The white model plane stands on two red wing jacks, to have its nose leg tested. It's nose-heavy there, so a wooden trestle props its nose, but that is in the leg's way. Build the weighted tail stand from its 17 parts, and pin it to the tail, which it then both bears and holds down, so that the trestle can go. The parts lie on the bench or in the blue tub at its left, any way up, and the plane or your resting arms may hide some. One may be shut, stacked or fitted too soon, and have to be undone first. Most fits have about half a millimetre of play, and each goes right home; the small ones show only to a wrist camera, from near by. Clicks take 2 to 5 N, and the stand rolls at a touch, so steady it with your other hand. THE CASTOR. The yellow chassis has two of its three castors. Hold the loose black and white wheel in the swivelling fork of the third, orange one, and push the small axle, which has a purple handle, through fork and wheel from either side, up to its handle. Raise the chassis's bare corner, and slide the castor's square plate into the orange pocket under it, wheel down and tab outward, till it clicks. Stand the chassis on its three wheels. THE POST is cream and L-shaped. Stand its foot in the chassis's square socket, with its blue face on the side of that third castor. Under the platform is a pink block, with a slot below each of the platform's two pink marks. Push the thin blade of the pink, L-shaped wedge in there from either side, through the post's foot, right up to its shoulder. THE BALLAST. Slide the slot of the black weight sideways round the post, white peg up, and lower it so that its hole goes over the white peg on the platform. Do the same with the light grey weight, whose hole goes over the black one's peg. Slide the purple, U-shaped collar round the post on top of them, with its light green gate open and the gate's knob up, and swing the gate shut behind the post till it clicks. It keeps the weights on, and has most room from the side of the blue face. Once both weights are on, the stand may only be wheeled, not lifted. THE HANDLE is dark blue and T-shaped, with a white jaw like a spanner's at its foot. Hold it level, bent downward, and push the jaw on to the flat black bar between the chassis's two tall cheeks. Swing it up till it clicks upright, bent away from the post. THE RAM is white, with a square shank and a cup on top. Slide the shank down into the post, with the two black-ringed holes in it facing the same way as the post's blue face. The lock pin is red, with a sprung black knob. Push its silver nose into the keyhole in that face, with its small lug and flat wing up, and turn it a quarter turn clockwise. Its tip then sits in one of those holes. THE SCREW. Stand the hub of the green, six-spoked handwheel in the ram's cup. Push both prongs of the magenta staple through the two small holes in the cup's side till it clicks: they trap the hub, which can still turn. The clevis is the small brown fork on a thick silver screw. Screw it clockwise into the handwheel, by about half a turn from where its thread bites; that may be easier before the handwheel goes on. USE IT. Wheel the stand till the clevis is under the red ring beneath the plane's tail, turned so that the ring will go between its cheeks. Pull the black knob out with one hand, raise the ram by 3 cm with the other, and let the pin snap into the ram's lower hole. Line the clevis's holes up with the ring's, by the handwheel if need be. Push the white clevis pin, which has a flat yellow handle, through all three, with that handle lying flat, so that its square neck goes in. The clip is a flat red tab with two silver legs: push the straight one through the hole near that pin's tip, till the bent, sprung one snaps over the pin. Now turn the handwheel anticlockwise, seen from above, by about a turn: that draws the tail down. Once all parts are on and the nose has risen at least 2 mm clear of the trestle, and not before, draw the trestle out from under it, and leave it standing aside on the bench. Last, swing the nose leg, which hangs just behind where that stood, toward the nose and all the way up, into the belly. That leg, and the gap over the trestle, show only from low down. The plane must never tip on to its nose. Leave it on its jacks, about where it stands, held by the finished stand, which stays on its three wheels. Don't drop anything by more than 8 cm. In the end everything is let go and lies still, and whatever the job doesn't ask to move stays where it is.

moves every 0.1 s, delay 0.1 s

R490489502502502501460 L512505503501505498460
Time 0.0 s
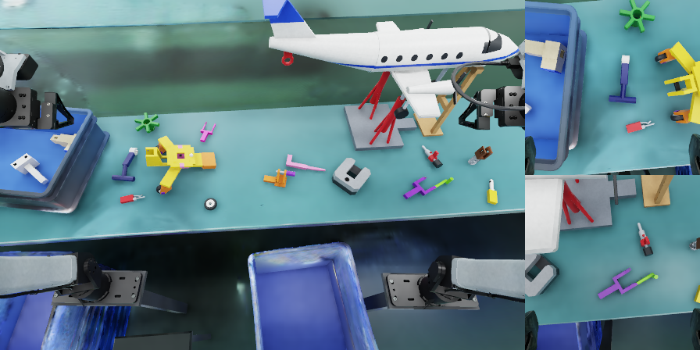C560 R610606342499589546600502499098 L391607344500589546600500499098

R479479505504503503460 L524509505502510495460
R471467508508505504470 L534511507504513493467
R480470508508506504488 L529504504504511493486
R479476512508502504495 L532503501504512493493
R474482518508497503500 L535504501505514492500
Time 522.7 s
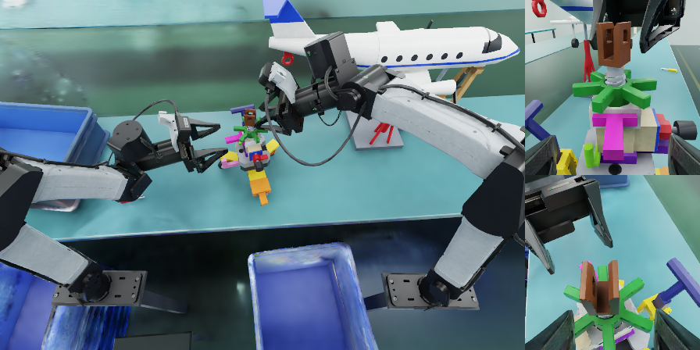C560 R498619356417554512516502599052 L477631351595500531531501405071

R511479494502498503500 L511508503500505500500
R510480494502498504500 L512502504501505499500
R509479494503498504500 L513497504502504499500
R508478494503498504500 L513497505502503499500
R508477494503498504500 L513497505502503499500
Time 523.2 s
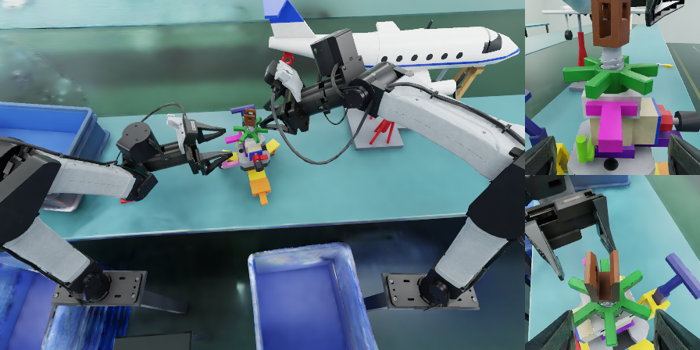C560 R500618356417554512516503599052 L479634351596501529529500404071

R509478494503498504500 L513499507
R508479494503499504500 L510499507
R507479494502499504500 L507499506
R505481494502498503500 L505499506
R505482494502499503500 L505499507
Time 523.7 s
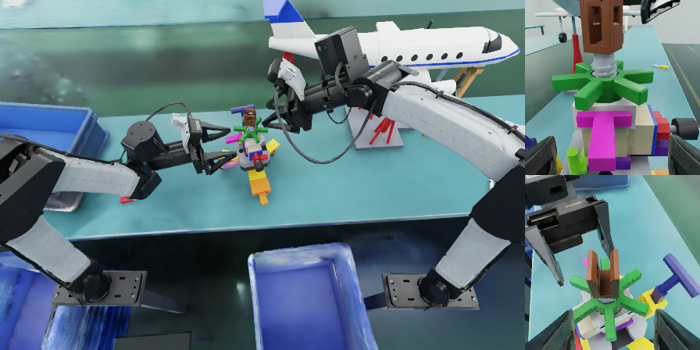C560 R501617355416554512516502599052 L482634351596501527527500404071

R504481495502499504500 L505499506
R504480496503499504500 L505499506
R503483496502499503500 L503500504
R502489497 L502500502
R500495499
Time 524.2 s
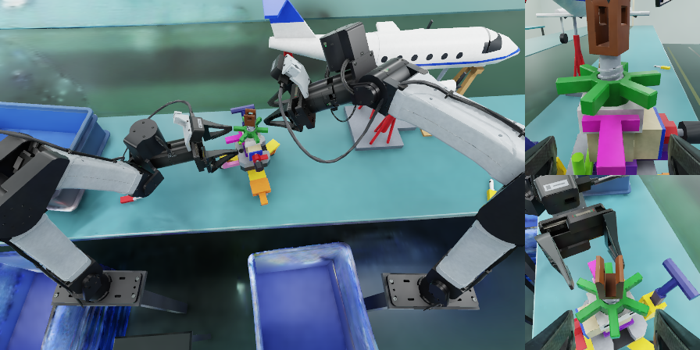C560 R502613354415552512515501599052 L483634352596500527527500404071

R500498500
hold
R500498501
R500498501
R500497501
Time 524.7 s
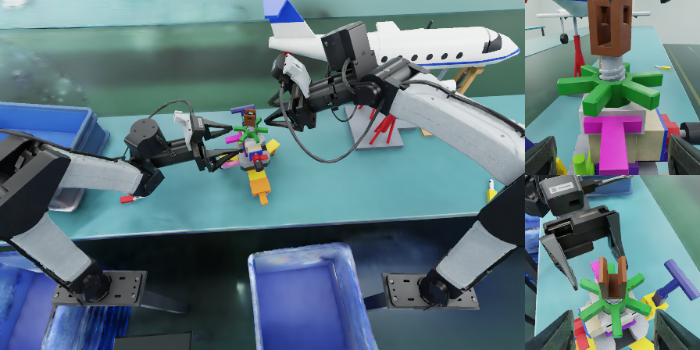C560 R503613354415551512515502599052 L483634352596500527527500404071

R499497501
R499497501
R499497501
hold
hold
hold
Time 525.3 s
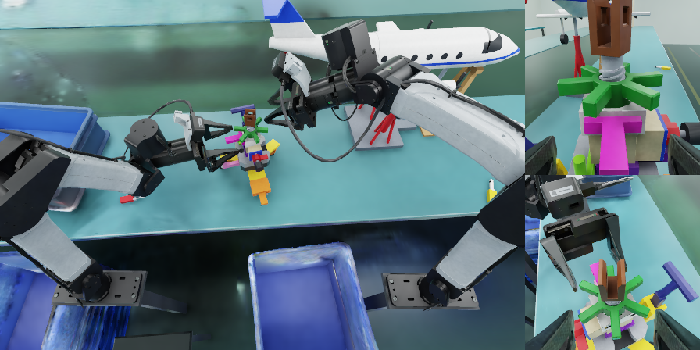C560 R503612354415551512515501599052 L483634353596500527527501404071

hold
R505500507503507504491 L504500500
R510499513505515507491 L508499501501500499500
R519508512502522507500 L510500502
R525517512498527506500 L511501503
R528524513496529506500 L511501504
R529528514495530506500 L511500504
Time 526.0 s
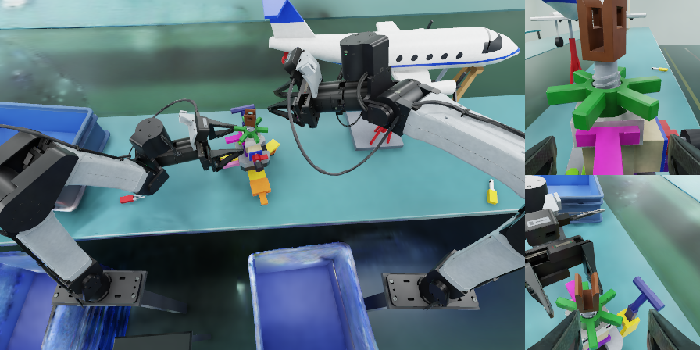C560 R506608358413536532532492595044 L486634352597499524524502403071

R530528515495531506500 L510500505
R530527515495531507500 L509501506499497500500
R531526515496531507500 L507502506499496501500
R531526513497531508500 L506503505498497501500
R522523508496523505500 L503503505498497501500
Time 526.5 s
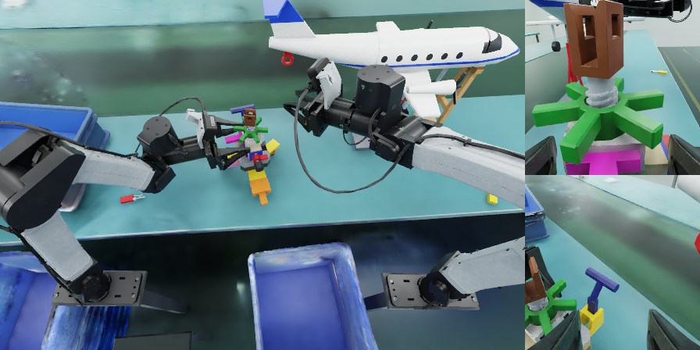C560 R516613364425525561562495578044 L490633353597498523524503403071

R521523507496521504500 L501504504498497501500
R520519507498520505500 L500505504498497501500
R520519505498520505500 L500505503498497501500
R516518502497515503500 L501505503498497501500
R514518501497513503500 L500503502498498501481
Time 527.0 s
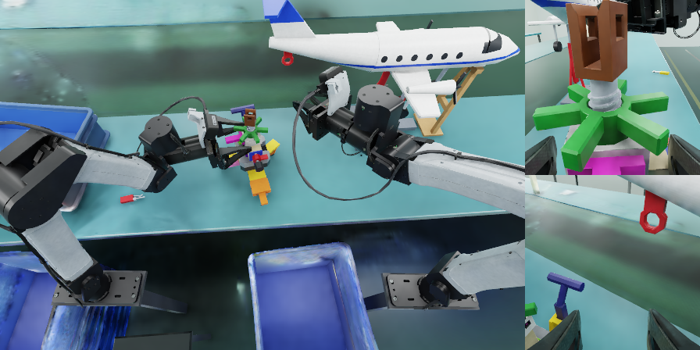C560 R522616367439519577579499562044 L491633354597498525525502403071

R512517500498512503500 L500502502499499501481
R511519499497511503500 L500501501500499500491
R511522498497511502500
R511523499497511502500
R510523498496510502500
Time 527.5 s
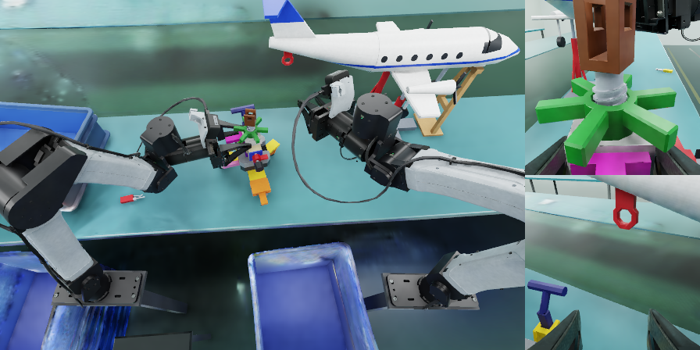C560 R525617368448515584585502553044 L491634354596499527527501404053

R508523498496507501500 L500499499500500500483
R506522498496505500500 L500499499500500500483
R504521497496504499500 L500499499500500500489
R503520497496503499500 L500499499500501500489
R503520497496503499500 L500499499500501500489
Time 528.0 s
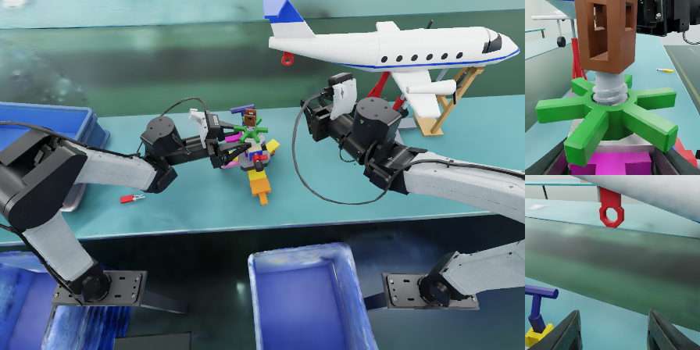C560 R527618369452514587588504548044 L491634354596499527527501404048

R502520496496502499500
R501517497496502499500
R500511499
R500507500
R500506501
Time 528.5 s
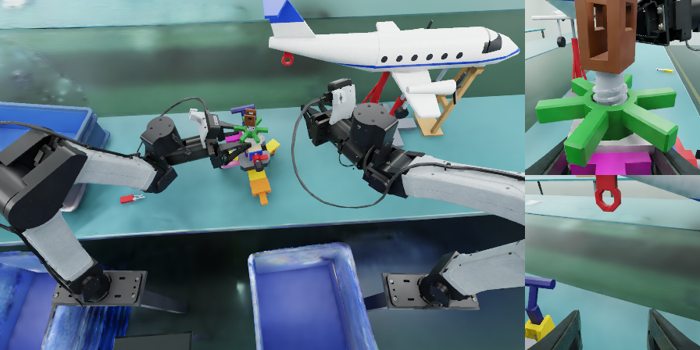C560 R528621368454517587589505546044 L491634354596499527527501404048

R500505500
R500503500
hold
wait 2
L505499509500498500490
L511499518500497500490
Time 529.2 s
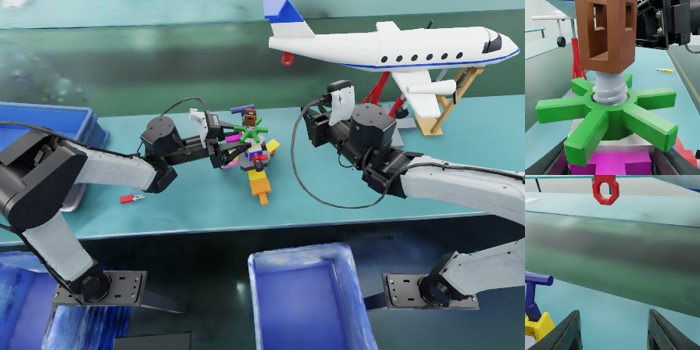C560 R528622368454518587589505546044 L491634355596500527527501404048

L515499526501495499490
L517499530501494499490
L516499532501492499490
L515499535501490499490
L514499536501489500490
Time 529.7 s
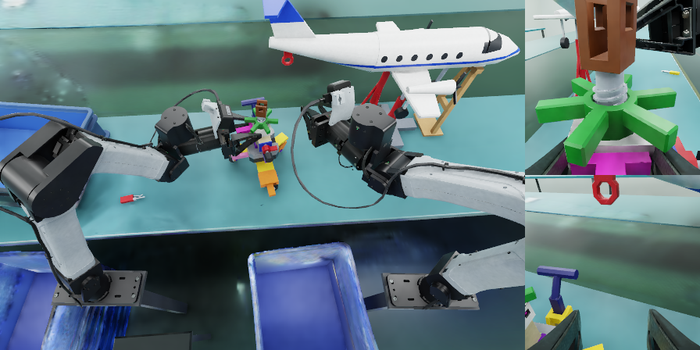C560 R528622368454518587589505546044 L498634362596500527527501404048

L514499536500489500490
L514499535501490499490
L515499534501490499490
L516499534501491499490
L516499532501491500490
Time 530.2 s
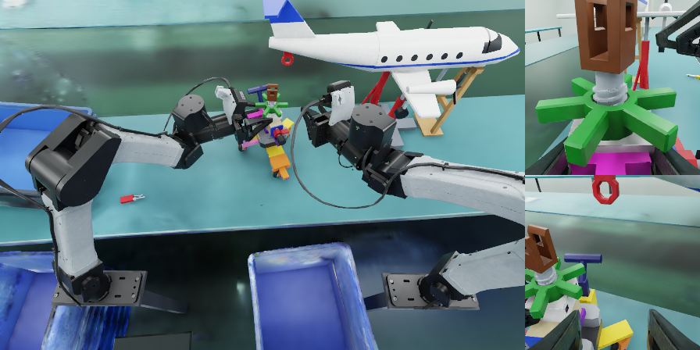C560 R528623368454518587589505546044 L504634375593500536536501407048

L515500530501492500490
L513500526501493499490
L511500522501493499490
L507500515501495499490
L506500513501495500490
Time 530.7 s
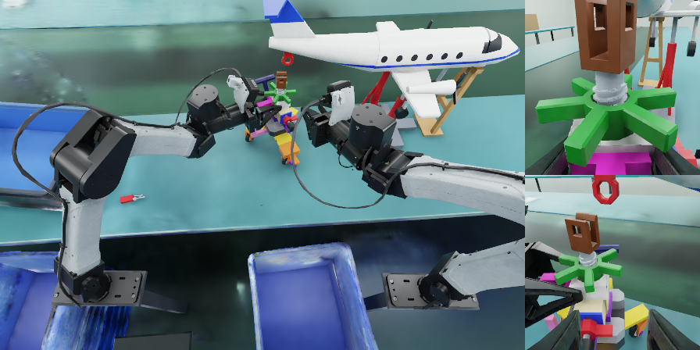C560 R528623368454518587589505546044 L510634384591500541541501409048

L506500512501496500490
L506500513501495500490
L506500512501496499490
L506500512501496499490
L506500512501496499490
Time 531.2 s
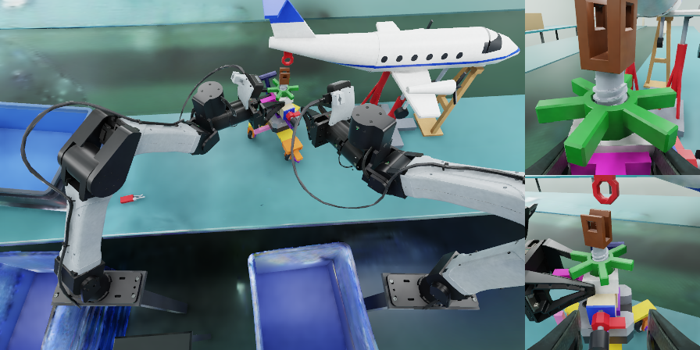C560 R528623368454518587589505546044 L512634388590500543543500410048

L505500511501496500490
L504500508501496500490
L503500506501497499490
L502500505501497499490
L502501504501497499490
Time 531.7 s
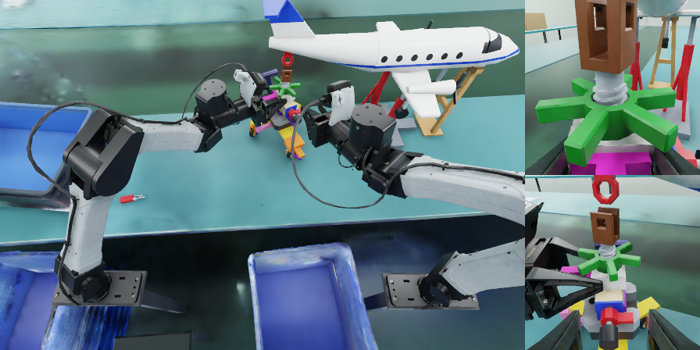C560 R528623368454518587589505546044 L513634390589500545545500411048

L501501504
L501500504
L501501504
L501501503
L500500501
